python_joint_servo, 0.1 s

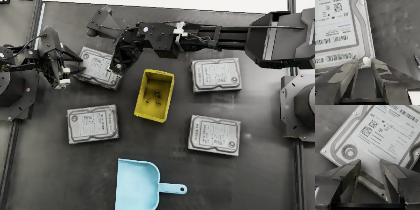R joints 22 -15 83 -1 -23 1, -89 -249 44, -27 65 -71, 93 38 -1, 21. L joints -11 40 -18 0 44 12, -114 -121 49, -8 -39 -92, -92 38 -8, 13. Camera 175 22 774, -20 -3 -98, -7 100 -1
right.servo_j([0.378, -0.270, 1.447, -0.018, -0.394, 0.023])
right.gripper.move(0.021)
left.servo_j([-0.184, 0.697, -0.312, 0.007, 0.771, 0.214])
left.gripper.move(0.013)

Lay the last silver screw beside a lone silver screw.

right.servo_j([0.385, -0.275, 1.442, -0.002, -0.362, 0.005])
right.gripper.move(0.020)
left.servo_j([-0.181, 0.700, -0.314, 0.005, 0.767, 0.218])
left.gripper.move(0.000)
